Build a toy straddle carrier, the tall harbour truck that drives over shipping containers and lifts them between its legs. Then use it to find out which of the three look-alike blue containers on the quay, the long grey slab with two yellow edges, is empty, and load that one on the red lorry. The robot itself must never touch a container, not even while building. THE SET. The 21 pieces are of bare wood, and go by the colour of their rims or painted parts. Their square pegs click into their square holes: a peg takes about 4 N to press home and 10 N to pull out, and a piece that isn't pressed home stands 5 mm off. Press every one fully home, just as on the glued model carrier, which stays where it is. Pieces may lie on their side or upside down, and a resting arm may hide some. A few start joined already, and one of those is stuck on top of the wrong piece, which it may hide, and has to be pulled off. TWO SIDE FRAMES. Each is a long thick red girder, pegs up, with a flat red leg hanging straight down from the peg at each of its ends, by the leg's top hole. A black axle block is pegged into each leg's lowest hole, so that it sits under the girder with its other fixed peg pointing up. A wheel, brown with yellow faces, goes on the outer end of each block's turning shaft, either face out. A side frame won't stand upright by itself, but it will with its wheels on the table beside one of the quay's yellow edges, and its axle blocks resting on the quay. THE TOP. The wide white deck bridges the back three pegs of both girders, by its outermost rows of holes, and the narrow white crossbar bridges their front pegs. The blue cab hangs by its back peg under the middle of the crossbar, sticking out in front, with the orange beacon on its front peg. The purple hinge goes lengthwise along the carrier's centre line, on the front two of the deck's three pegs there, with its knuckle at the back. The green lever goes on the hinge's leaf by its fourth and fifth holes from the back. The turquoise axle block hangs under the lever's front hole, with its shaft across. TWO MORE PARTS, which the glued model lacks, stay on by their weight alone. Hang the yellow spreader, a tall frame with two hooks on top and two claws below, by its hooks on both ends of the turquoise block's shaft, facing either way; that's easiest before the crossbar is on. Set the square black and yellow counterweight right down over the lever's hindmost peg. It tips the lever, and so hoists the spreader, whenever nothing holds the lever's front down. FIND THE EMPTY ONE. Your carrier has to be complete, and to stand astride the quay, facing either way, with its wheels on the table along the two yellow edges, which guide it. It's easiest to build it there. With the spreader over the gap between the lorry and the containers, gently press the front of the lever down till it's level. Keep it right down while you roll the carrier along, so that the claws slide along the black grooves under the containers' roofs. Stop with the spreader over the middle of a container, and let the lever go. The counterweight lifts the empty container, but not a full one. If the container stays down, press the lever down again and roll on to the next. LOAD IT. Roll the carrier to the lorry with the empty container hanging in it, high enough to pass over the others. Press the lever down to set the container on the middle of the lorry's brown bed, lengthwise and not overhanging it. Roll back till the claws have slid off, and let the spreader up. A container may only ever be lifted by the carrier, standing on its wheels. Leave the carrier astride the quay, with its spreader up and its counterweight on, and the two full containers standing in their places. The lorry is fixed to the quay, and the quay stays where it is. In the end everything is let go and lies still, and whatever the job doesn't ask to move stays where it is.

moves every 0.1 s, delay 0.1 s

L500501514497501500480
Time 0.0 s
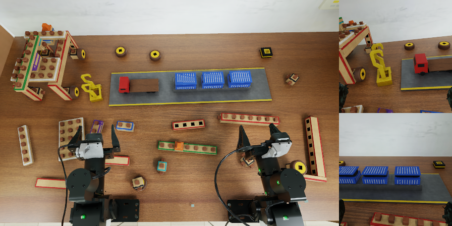C569 R566652299491509599599506509094 L441652298489511599598516509094

L499501529494501499480
L499511539489502499490
L499507541489502498500
L500495543493502499500
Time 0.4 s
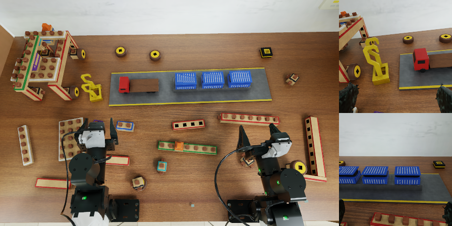C569 R566652299491509599599506509094 L441657307490520597599516506074

L499491545495502498500
L499491549495503498500
L499492553494503498500
L499491558494503498500
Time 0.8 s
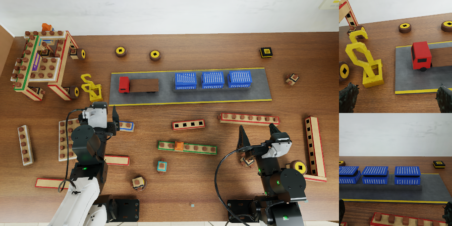C569 R566652299491509599599506509094 L441662320493535593599515502074

L499492561494503497500
L499497557493503497500
L499499553494503497500
L498499549495503497500
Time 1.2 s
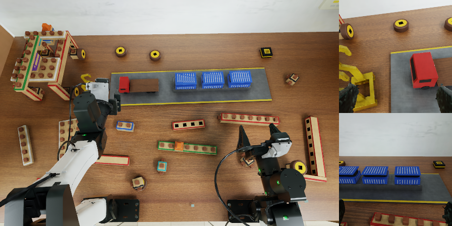C569 R566652299491509599599506509094 L441664338496547588599512497074

L497500547496503497500
L497502546496502497500
L498504546495502497500
L498506546495502497500
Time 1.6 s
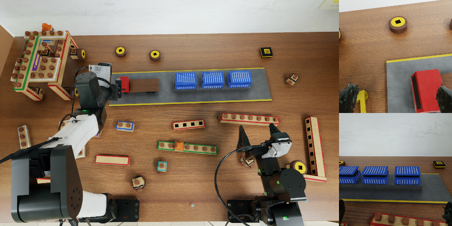C569 R566652299491509599599506509094 L441669352500556583599509494074

L498505546496502497500
L498506546496502497500
L497507546495502497500
L497507546495502496500
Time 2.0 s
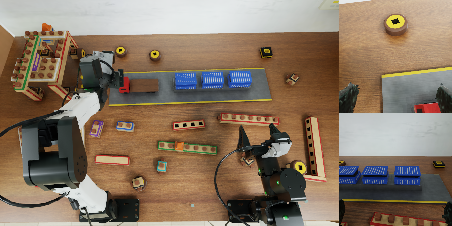C569 R566652299491509599599506509094 L441675366503565576599506491074

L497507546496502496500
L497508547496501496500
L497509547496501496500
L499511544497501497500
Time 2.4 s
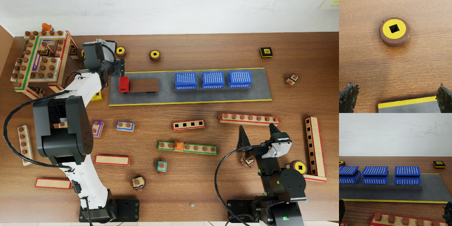C569 R566652299491509599599506509094 L440680378506571570599502489074

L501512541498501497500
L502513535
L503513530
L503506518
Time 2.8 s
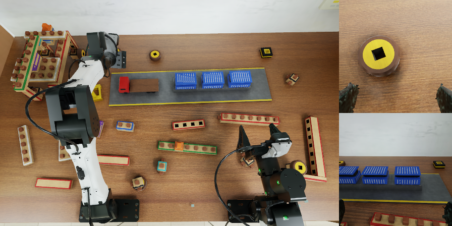C569 R566652299491509599599506509094 L440686389508574567599501488074

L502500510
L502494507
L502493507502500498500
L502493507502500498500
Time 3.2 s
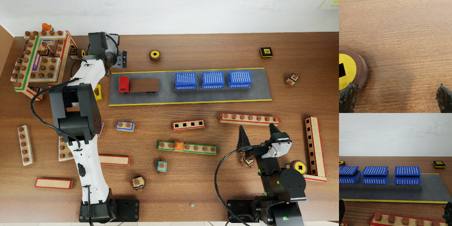C569 R566652299491509599599506509094 L440688390508575566599501488074

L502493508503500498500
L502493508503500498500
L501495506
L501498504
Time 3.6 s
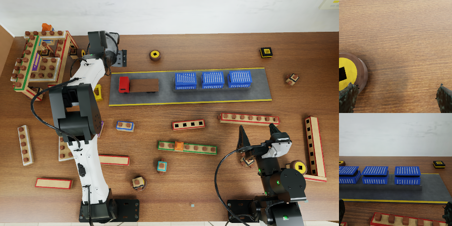C569 R566652299491509599599506509094 L440687391508574567599500488074

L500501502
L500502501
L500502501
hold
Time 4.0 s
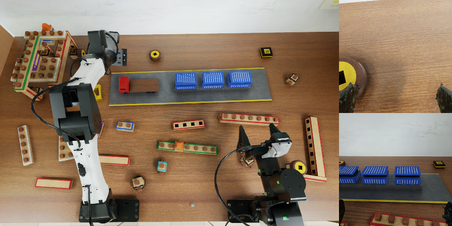C569 R566652299491509599599506509094 L440687392509573568599499488074

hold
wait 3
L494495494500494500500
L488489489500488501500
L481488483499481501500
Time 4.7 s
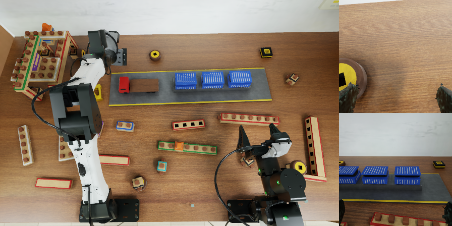C569 R566652299491509599599506509094 L440687392508573568599498489074

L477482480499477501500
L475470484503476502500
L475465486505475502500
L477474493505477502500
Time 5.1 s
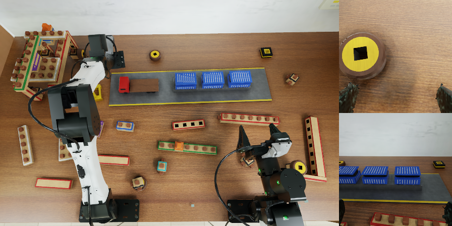C569 R566652299491509599599506509094 L434687388493574567599498512074

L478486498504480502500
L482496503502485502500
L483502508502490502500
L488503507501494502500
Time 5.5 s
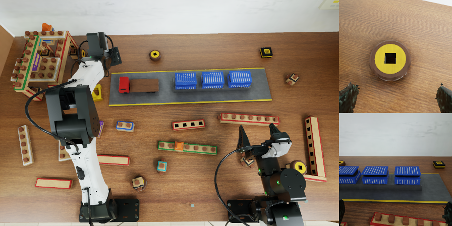C569 R566652299491509599599506509094 L429684389484572568597498525074

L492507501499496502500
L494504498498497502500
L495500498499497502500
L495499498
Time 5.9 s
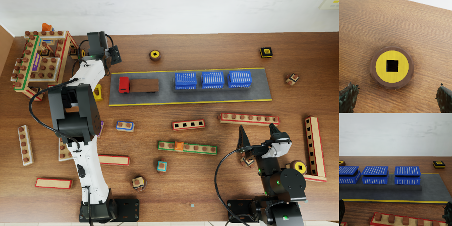C569 R566652299491509599599506509094 L428685391482571568596498527074

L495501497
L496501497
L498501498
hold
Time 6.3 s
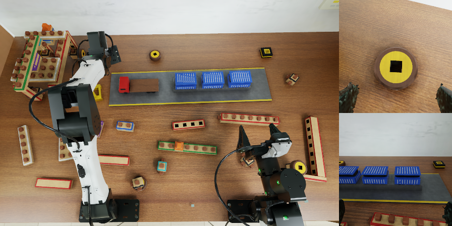C569 R566652299491509599599506509094 L427686390480572567596500529074

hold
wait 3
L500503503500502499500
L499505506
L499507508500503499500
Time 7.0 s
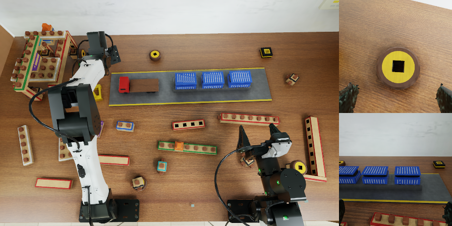C569 R566652299491509599599506509094 L427686391479571567595500530074

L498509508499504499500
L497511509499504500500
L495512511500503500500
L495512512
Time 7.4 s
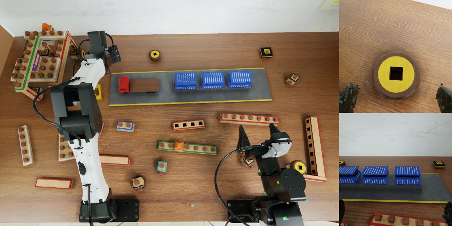C569 R566652299491509599599506509094 L427688393480572566596500529074

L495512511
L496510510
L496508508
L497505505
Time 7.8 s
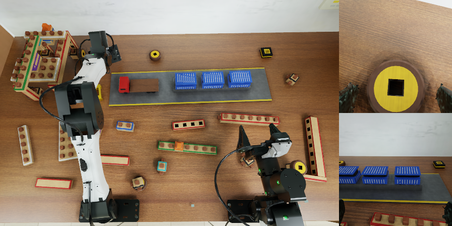C569 R566652299491509599599506509094 L426692396480572567596500529074

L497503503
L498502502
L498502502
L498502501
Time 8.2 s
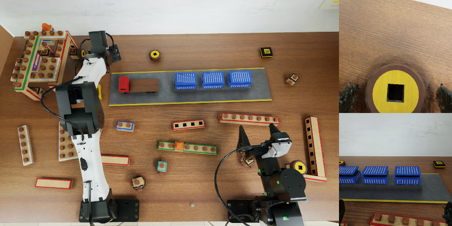C569 R566652299491509599599506509094 L426692397480572567596500529074

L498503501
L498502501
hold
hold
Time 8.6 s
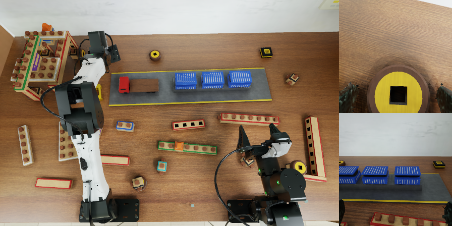C569 R566652299491509599599506509094 L425693397481572567596500528074

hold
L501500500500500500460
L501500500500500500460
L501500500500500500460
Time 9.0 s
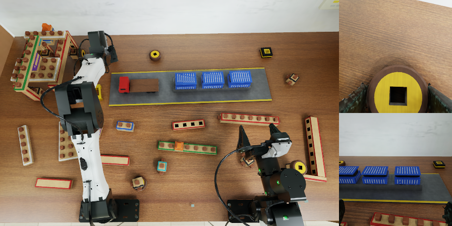C569 R566652299491509599599506509094 L425693398481572567596500527050

L500500500500500500460
L500500500500500500460
L500500500500500500460
hold
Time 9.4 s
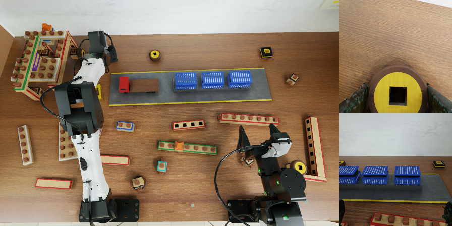C569 R566652299491509599599506509094 L425693398481572567596500527050

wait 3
L499482499501499500490
L498464499502499500490
L505462490501497499490
L512461482501496499490
L516458476502494498490
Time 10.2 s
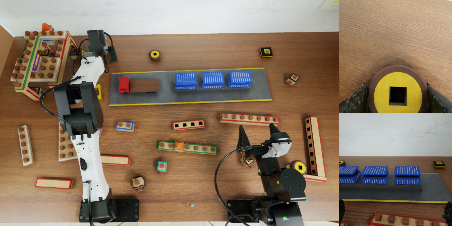C569 R566652299491509599599506509094 L425692395482575564596500527050

L518458473502492498490
L520460473502491498490
L519463471502490498490
L517465470502490498490
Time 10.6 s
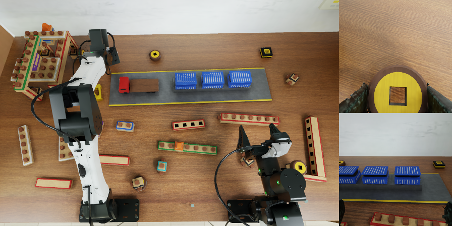C569 R566652299491509599599506509094 L430686387480577561595499532050

L515466469502489498490
L515467469502489499490
L515468469502489499490
L516469468503490499490
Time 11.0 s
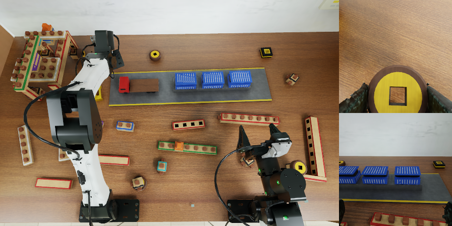C569 R566652299491509599599506509094 L436681378478579556592499538050

L515469468503490499490
L515470467503490500490
L515471468503490500490
L515472467503490500490
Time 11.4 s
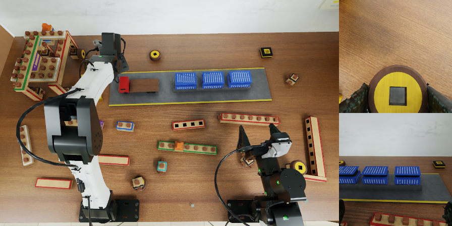C569 R566652299491509599599506509094 L441676369475581553590499544050

L514473467503490500490
L513473467504491501490
L512473467504491501490
L512474465504492502490
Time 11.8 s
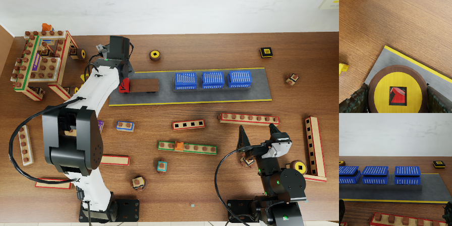C569 R566652299491509599599506509094 L447672360472582550587500549050

L512475465504492502490
L512477464504492502490
L512477465504492502490
L511478466505492502490
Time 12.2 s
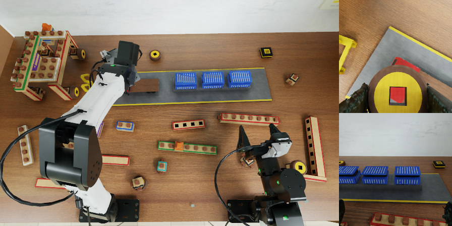C569 R566652299491509599599506509094 L453668349469582548585502553050

L511478466506493502490
L511481466506493502490
L511482465506494502490
L510485465506495503490
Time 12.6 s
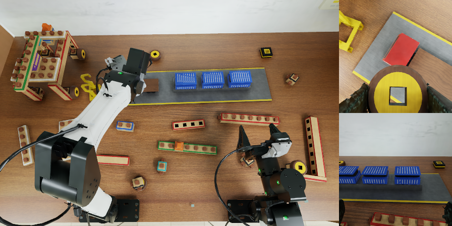C569 R566652299491509599599506509094 L458665341467581548584503554050

L510487464506495503490
L509490465506496503490
L509493465506496503490
L509497466507497502490
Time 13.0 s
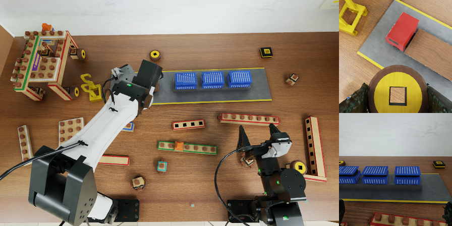C569 R566652299491509599599506509094 L464663331465580549584504554050

L509500468508498502490
L508504470508499502490
L507507472507500501490
L505512474507500501490
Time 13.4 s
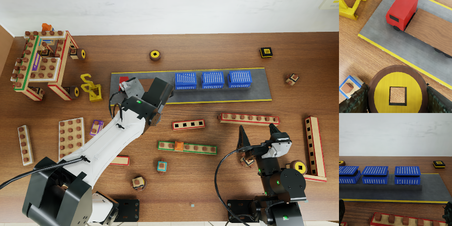C569 R566652299491509599599506509094 L469667322465578552585504552050

L504515475507500501490
L503521477505501502490
L502525477503501503490
L501525478504501503490
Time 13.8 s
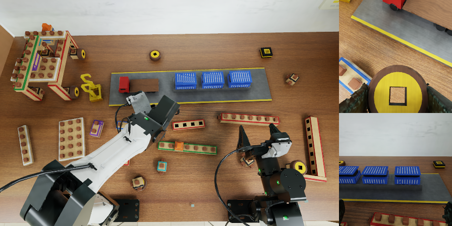C569 R566652299491509599599506509094 L473674315467577555587503548050

L501526479504501502490
L499526480503501503490
L497526481502501503490
L496525483502501503490
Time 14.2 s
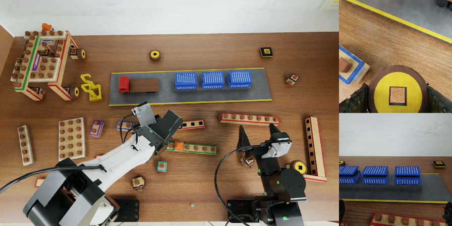C569 R566652299491509599599506509094 L476683310470576558590502545050

L496524485502500503490
L494524488502499503490
L492524491502499503490
L491517492502498503490
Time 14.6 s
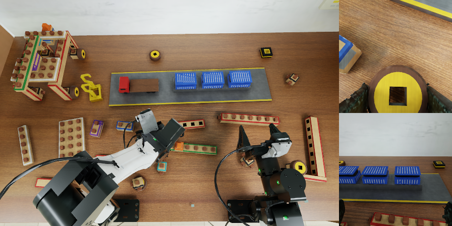C569 R566652299491509599599506509094 L477692308472576559591501542050

L490511492502498504490
L493504495502498502490
L496502497
L496502496
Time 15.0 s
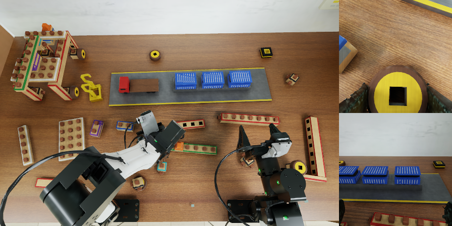C569 R566652299491509599599506509094 L477693308471574560590501543050

L496502496
L496502496
L496502496
L496502496
L496501496
L496502496
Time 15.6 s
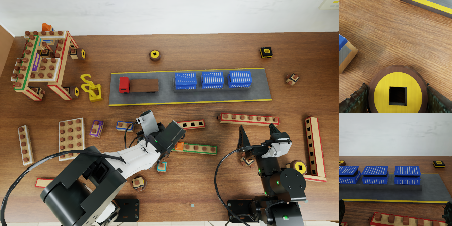C569 R566652299491509599599506509094 L477693308470574561590501543050

L496501497
L496501497
L496501497
L497501497
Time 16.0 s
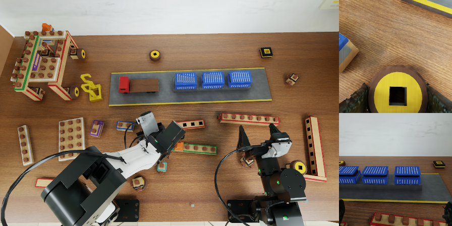C569 R566652299491509599599506509094 L477693308470574561590501544050

L498501498
L498501498
L499501498
L499501498
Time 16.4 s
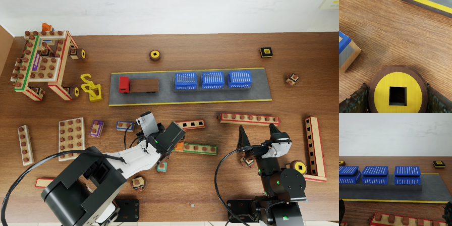C569 R566652299491509599599506509094 L476693308469573561590501544050

hold
L499499499500500500508
R500499500 L499497499
L500497499499500500536
L500498500499500500535
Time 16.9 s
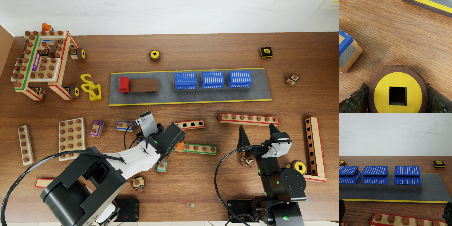C569 R566652299491509599599506509094 L475693306467574559590504544068

L504495504502500498518
L507494506503500497500
L507494506502500498500
L506494506502500498500
R501499498495501503460 L513481502504500496500
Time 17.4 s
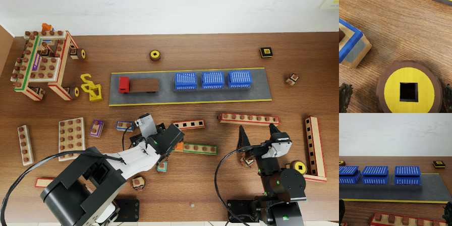C569 R566652299491509599599506509094 L474694306467574559590506544085

R502499496489502507460 L521469497505500494500
R502494495486503510460 L524462492506500493500
R502488495487504512471 L523463491507499493500
R502491495485505513483 L517469490506498495500
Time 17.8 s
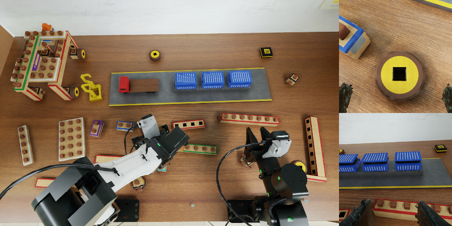C569 R566655297491524597599511506037 L478687302469574559591504542085

R503493494484506513500 L514473491506497496500
R503493494483508514500 L507484496505497498500
R503493494482509514500 L501494499503497500500
R504493494479512515500 L498497501503498501500
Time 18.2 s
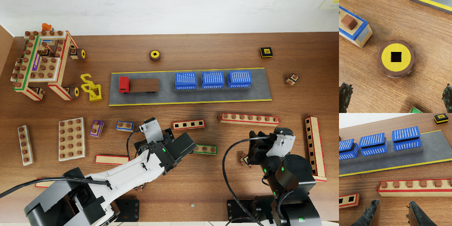C569 R566656294492545589597523497027 L481683298470575559590502543085

R504494493477514516500 L499497502502499501500
R505495492474517516500 L499497502
R505496491472520516500 L499497501
R505496492472523514500 L499497501
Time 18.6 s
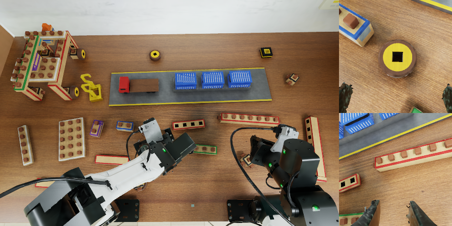C569 R567658289494572569592531476027 L481683298470575559590502544085

R505496493472525513500 L499497502
R505497493473526510500 L500497502
R505499494475526508500 L500498501
R506501495478525506500 L501498501
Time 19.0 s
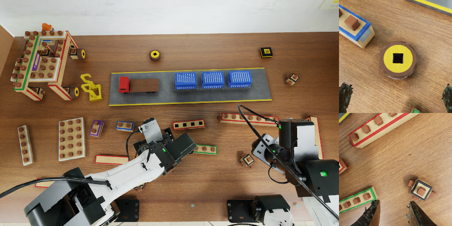C569 R567659283497593538580525446027 L481682298469574560590502544085

R506503495479524504500
R506511491480522502500
R505520488480521501500 L502499501
R505527489485518500500
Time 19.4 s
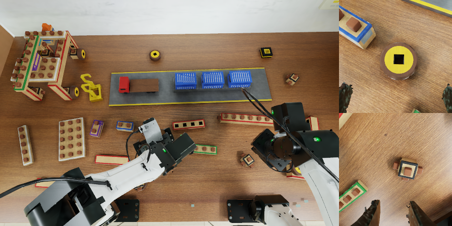C569 R569663280499599510566508425027 L481682298468573560590502544085

R504532489488515499500
R504534490492510499500
R503532494496507499500
R503518498499504499500
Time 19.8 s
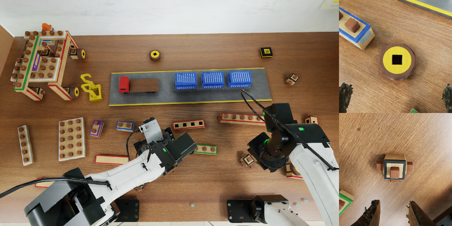C569 R569674277499600498556498417027 L481681298469573561590502544085

R503507500501503499500
R503502502
R503501501
R503502500
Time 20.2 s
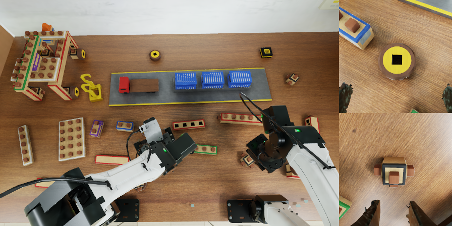C569 R569675276499600498555498417027 L481682298469573560590502544085

R503502500
R503502500
R503502500
R502501500
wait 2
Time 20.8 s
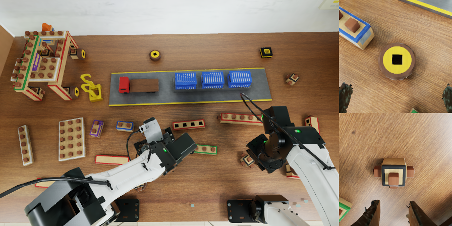C569 R569675277500600498554499416027 L481682298469573560590502544085

hold
R501505500
R501510500499499500500
R501512499
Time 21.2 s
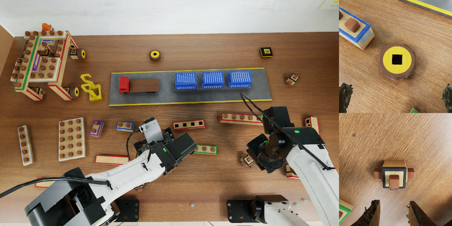C569 R570676277500600499553499415027 L481682298469573560590502544085

R501511499499498499500
R500514499
R500517499
R500519498
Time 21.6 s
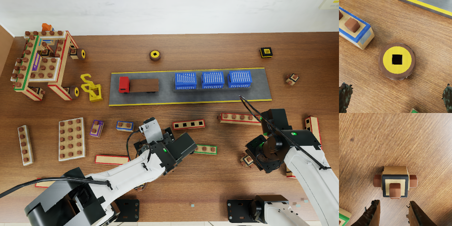C569 R570680278501600501553500415027 L481682298469573560590502544085

R499518498
R499515499499498500500
R499512500
R499508499
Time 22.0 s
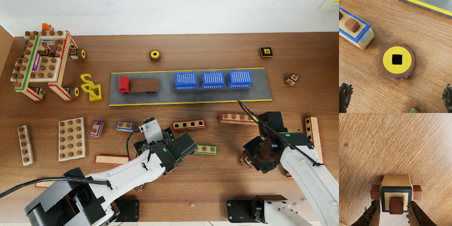C569 R570685278501600502553501415027 L481682298469573560590502544085

R499505499
R499503499
R499502499
R499502498
